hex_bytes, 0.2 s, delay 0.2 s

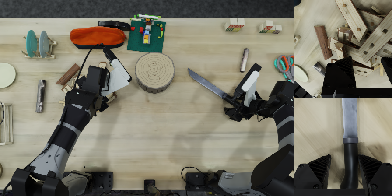R 349 848 142, -38 88 29, 61 1 79, 55. L -221 795 174, -27 91 31, 57 41 -71, 61. Camera 870, 0 98 19, 100 0 0

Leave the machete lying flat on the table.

8537F473380C7FF80766A7E477F7317B67DD7F3586
